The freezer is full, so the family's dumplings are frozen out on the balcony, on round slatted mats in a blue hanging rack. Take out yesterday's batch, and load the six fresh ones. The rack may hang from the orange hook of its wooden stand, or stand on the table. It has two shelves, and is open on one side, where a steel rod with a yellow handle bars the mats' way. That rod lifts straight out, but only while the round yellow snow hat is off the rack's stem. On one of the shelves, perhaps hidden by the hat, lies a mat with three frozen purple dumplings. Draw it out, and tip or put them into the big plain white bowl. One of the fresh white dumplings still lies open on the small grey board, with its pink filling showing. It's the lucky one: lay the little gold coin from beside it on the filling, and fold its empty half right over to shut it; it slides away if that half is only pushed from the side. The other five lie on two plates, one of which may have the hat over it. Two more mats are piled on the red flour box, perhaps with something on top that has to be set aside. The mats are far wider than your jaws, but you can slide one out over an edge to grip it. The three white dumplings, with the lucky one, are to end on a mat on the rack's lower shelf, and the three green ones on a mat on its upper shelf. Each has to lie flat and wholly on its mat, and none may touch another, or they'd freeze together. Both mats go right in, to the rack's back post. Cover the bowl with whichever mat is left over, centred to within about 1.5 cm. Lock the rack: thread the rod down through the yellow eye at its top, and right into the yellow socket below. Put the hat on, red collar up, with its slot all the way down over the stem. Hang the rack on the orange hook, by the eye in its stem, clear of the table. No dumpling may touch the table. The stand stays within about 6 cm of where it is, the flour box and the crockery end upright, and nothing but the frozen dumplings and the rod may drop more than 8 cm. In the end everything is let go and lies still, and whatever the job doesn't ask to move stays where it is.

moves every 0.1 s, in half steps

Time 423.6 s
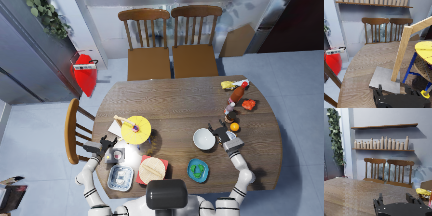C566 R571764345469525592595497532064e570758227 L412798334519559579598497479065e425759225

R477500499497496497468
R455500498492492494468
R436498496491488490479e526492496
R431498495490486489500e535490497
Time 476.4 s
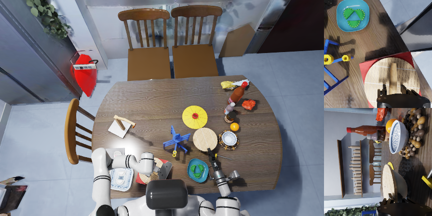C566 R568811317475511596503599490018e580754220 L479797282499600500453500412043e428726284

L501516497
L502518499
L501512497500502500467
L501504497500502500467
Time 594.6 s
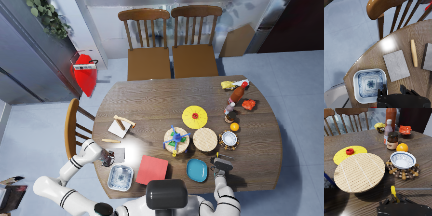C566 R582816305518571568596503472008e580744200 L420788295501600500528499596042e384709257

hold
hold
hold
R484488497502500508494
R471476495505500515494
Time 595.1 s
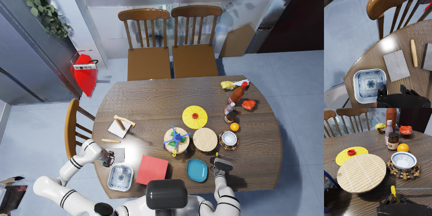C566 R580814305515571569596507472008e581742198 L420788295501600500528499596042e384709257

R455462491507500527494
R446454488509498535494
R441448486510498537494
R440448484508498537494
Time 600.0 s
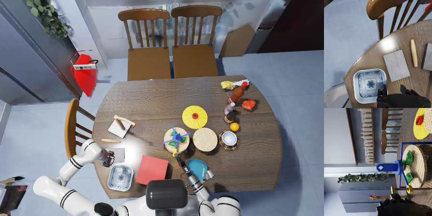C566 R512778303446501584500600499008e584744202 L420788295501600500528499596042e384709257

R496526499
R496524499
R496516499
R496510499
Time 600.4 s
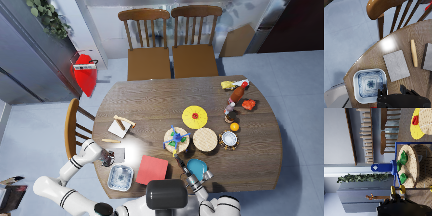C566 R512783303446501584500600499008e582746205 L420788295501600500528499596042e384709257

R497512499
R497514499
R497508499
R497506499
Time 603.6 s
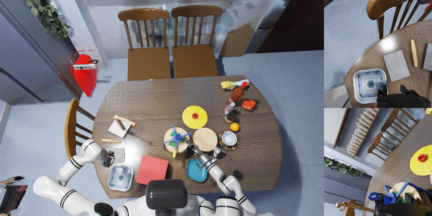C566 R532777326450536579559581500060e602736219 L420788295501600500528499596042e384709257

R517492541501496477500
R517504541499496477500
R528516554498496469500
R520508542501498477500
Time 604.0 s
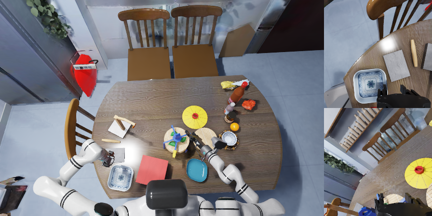C566 R536778335455545578572570501060e606734231 L420788295501600500528499596042e384709257

R519518538501498477500
R524534547499496471500e508482571
R521528544500496475500e506480565
R521530544502496474500
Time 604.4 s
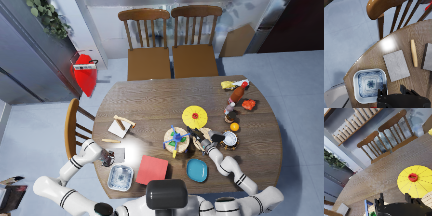C566 R541784344463553577584554503060e607731244 L420788295501600500528499596042e384709257

R521544546500496475500
R519546546500496475500
R517544545500496475500
R519546546500496473500
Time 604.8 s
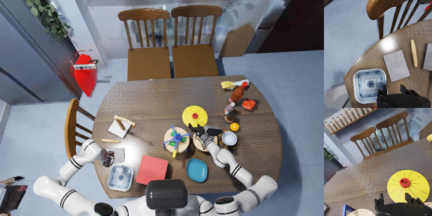C566 R546794353473559576593537504060e604731254 L420788295501600500528499596042e384709257

R519546546500496475500
R517544545500496475500
R515546546500496475500
R514542542501496477500
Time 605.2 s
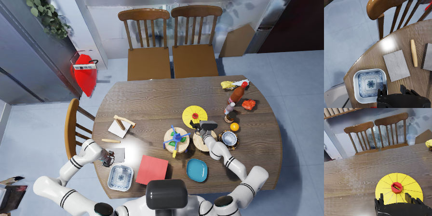C566 R551804363483564575598519506060e598732264 L420788295501600500528499596042e384709257

R506526525499496485500
R502520520499498490500
R505522523500498487500
R504524520500498487500
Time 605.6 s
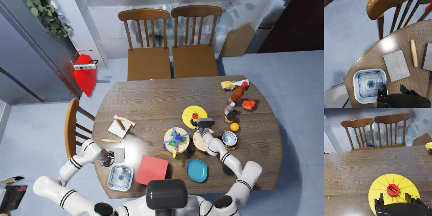C566 R553809368488565575599509508060e594733269 L420788295501600500528499596042e384709257

R503518516499498492500
R502514512500498494500
R501512510500498494500
R499512509500498494500
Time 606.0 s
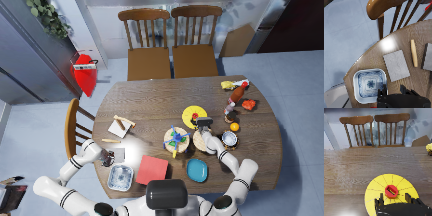C566 R554812370491566575600504508060e591734271 L420788295501600500528499596042e384709257

R501510508500498494500
R501512508500498494500
R501510508
R499506503
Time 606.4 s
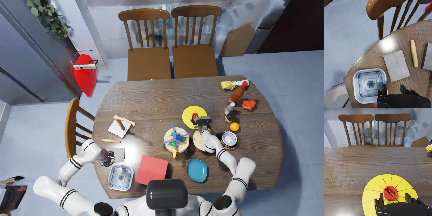C566 R555814372493566575600501509060e589735273 L420788295501600500528499596042e384709257

hold
hold
hold
R497516511
R495528525
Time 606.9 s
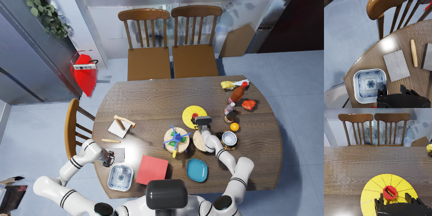C566 R556816374493566575600500509060e587735274 L420788295501600500528499596042e384709257

R487530532
R483530533498498501500
R485522526
R487510519
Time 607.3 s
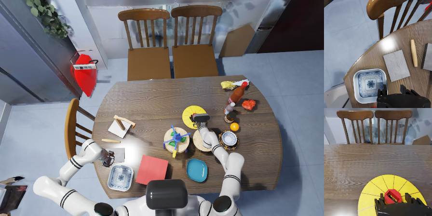C566 R554821379493567574600500509060e579736279 L420788295501600500528499596042e384709257

R492506507500500500470
R496502501500500500470
R496500501500500500481
R498500501500500500489
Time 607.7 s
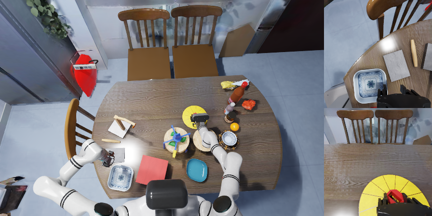C566 R554822380493567574600500509042e577736279 L420788295501600500528499596042e384709257

R498498501500500500488
R498498501500500500488
R501490502
R501480502
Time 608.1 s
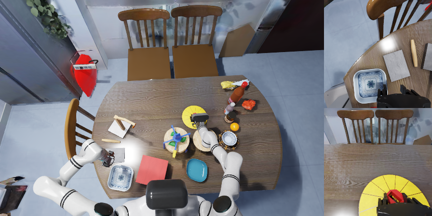C566 R553821380493567574600500509042e577736279 L420788295501600500528499596042e384709257

R503466503
R504460501
R509466501
R509476501
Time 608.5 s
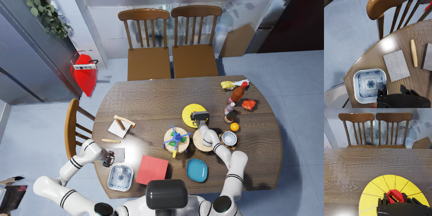C566 R553814380493567574600500510042e582732280 L420788295501600500528499596042e384709257

R506488500
R503496501
hold
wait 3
R492476496500494500490
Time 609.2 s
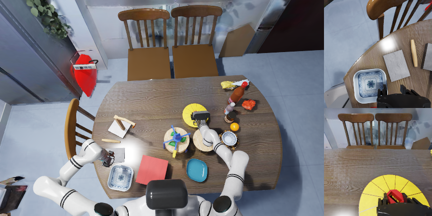C566 R553812380492567574599500510042e584730280 L420788295501600500528499596042e384709257

R485452492500488500490
R479418492502482499490
R475398487502476499490
R471386488502474499490
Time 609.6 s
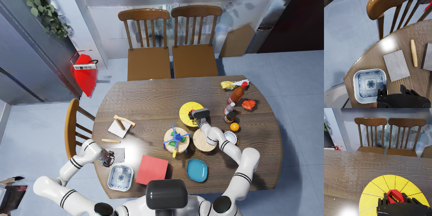C566 R546797376481567571597500526042e592716282 L420788295501600500528499596042e384709257

R473386488502476499490
R468382487503474501490
R468384487502474499490
R467382483503474501490
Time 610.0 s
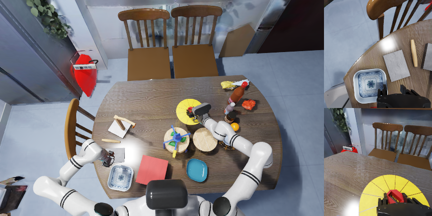C566 R539776371467568565589500545042e596693282 L420788295501600500528499596042e384709257

R457382476503472503490
R455398460503470503490
R449412441500466506490e554504451
R465462417493470504490e557528454
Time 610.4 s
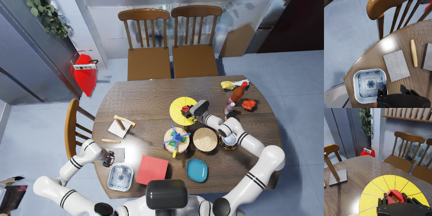C566 R528756361451566557575498567042e598681278 L420788295501600500528499596042e384709257

R483496421492478502490
R482504430497478499490
R486496458499488503490
R488500458498486501490
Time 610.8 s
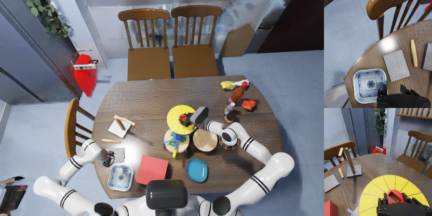C566 R524756350444567549565500576042e604683273 L420788295501600500528499596042e384709257

R482500443498480501490
R480502437498480501490
R485502454498486501490
R488506464498490501490
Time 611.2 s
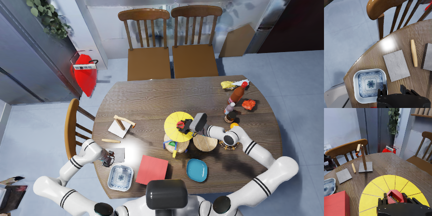C566 R520756338437567540554500584042e607686269 L420788295501600500528499596042e384709257

R490508468500490500490
R491510473500490500490e508522493
R491508480498494501490e507522496
R494510481498494501490
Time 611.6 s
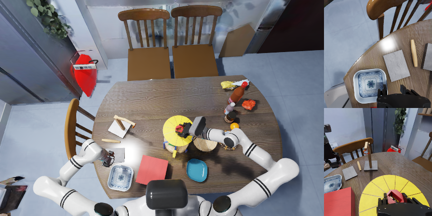C566 R518758333435567536548500588042e608688268 L420788295501600500528499596042e384709257

R494504483
R495504485500496500490
R496504487500496500490
R496504487500496500490
